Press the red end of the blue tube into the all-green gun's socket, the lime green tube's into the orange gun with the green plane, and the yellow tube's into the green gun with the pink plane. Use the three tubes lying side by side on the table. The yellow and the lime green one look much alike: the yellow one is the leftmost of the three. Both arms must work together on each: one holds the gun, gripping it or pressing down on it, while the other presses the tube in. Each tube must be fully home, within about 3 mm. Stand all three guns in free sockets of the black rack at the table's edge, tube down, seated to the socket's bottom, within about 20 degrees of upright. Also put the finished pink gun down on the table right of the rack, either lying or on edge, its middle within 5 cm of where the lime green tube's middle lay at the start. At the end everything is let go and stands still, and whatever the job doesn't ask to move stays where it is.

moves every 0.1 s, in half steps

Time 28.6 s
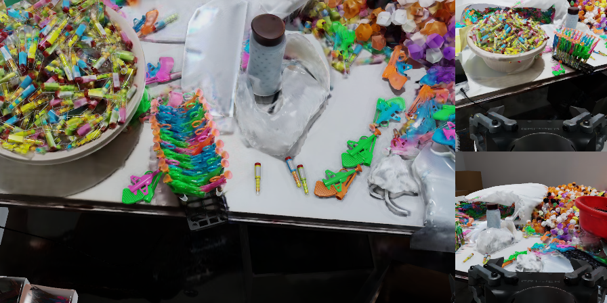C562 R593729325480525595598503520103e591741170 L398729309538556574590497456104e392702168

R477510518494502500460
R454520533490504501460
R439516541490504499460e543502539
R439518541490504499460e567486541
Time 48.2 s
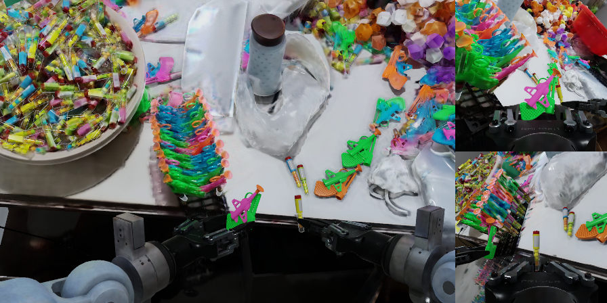C562 R531763354428548550568562539008e636688252 L507757353566548557574446459057e380684278

R506502494502498504493 L521498512502492496490
R512504493502498504493 L527496512502494494490
R509506491502498506493 L525498512502494494490
R510504495502498506493 L523500516502492496490
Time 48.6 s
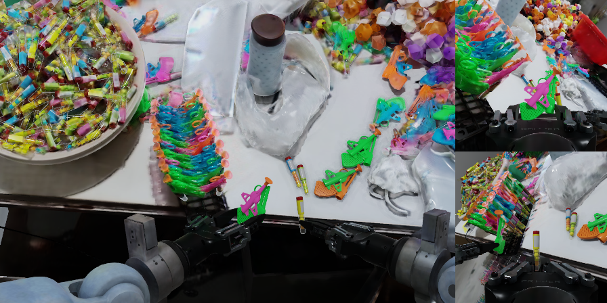C562 R531763353425544549564564542008e637688250 L512756355565545561574444462057e383686282

R510506493502498504493 L527500514502492496490
R512504493504500504493 L527498514502494496490
R508504493 L515500509
R508506493500498504493 L513498511500494496490
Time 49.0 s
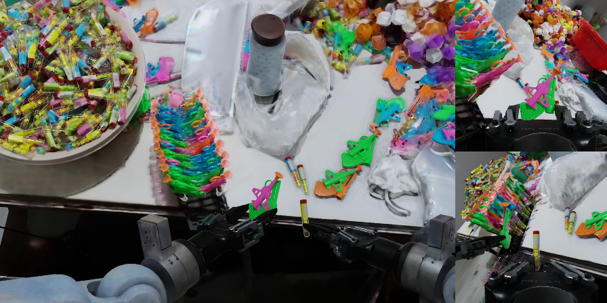C562 R533763352423540549562565544008e637689249 L516755358564542564574443464057e387688287

R506500494502496506493 L519498517502490494490
R512506495502498504493 L527498514502492496490
R510504493502500504493 L525500514502492496490
R510504493502500506493 L525496516502492494490
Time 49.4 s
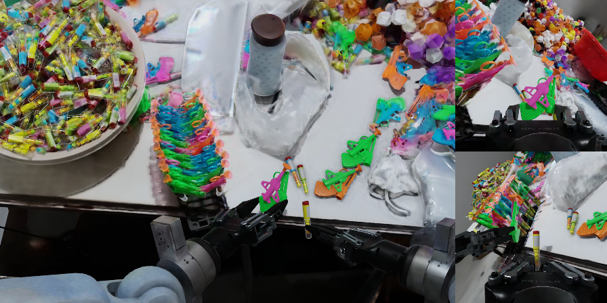C562 R534762351421537549559566546008e637689248 L520755360562539568574441468057e392691291

R509504491502498506493 L525500514500492496490
R511506491502498504493 L523498516502490496490
R508504495 L517498511502494496490e517528507
R508504495502498504493 L517500511500494496490e514530505
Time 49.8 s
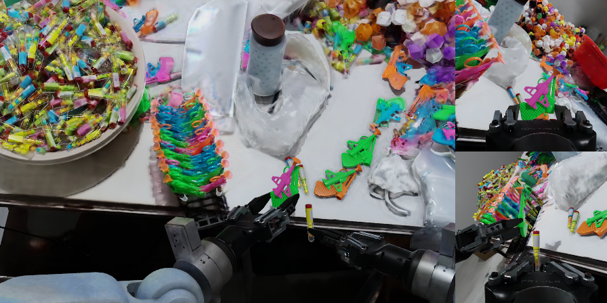C562 R535762349418532548555568549008e638690247 L525754363559537572573438471057e397695295

R508502493504498506493 L517500517500490496490
R510508493502498504493 L527496516502492496490
R507506491502498504493 L525498516502492496490
R510504493502500504493 L523498516502492496490e525538506
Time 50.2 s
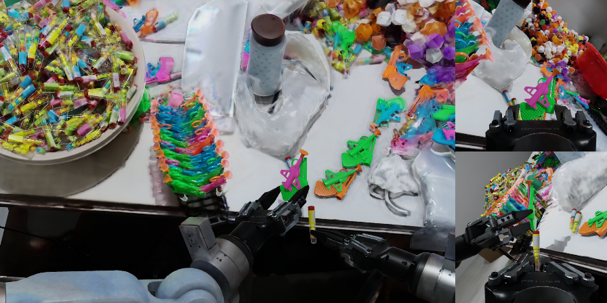C562 R536762348417528548552568551008e638691247 L530753366556534576573437475057e403699297

R509504491502498504493 L521498514502492496490e522544500
R508504493502498504493 L517500513500492494490
R508506495502500504493 L517500511502494496490
R504506496 L511500509
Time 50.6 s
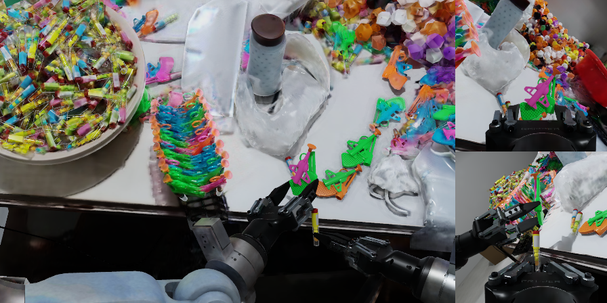C562 R537762347415524547549569553008e638691246 L534753368553532578572435477057e406705298

R502502502 L504502504e503528492
R501494510 L498502504e497532486
R499490512 L494504502
R499488514e498508500 L494502504
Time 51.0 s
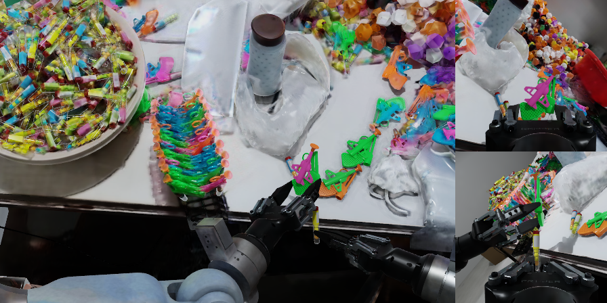C562 R537761348415524547549569553008e637692247 L535753368553531578572435477057e407709297

R499492512e498510500 L496502502
R500498506 L496502502e497520490
R500500504 L496502502e497524488
R500498506 L494504502
